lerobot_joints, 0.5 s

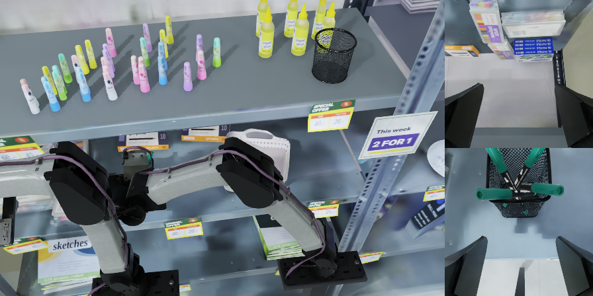R joints 78 127 98 -39 59 67, 225 213 91, 88 2 -48, 0 -100 -4, 86. L joints 90 92 89 -87 27 -89, 112 506 232, 46 0 -89, 2 100 1, 87. Camera -493 76 997, 69 -8 -72, -11 -99 0
{"right_j1.pos": 78.0, "right_j2.pos": 126.7, "right_j3.pos": 97.6, "right_j4.pos": -38.5, "right_j5.pos": 58.6, "right_j6.pos": 66.7, "right_grip.pos": 99, "left_j1.pos": 89.7, "left_j2.pos": 91.9, "left_j3.pos": 89.4, "left_j4.pos": -87.0, "left_j5.pos": 27.5, "left_j6.pos": -89.4, "left_grip.pos": 100}

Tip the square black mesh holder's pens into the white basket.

{"right_j1.pos": 76.8, "right_j2.pos": 129.9, "right_j3.pos": 98.7, "right_j4.pos": -37.4, "right_j5.pos": 57.3, "right_j6.pos": 64.2, "right_grip.pos": 100, "left_j1.pos": 89.7, "left_j2.pos": 91.9, "left_j3.pos": 89.4, "left_j4.pos": -87.0, "left_j5.pos": 27.5, "left_j6.pos": -89.4, "left_grip.pos": 100}
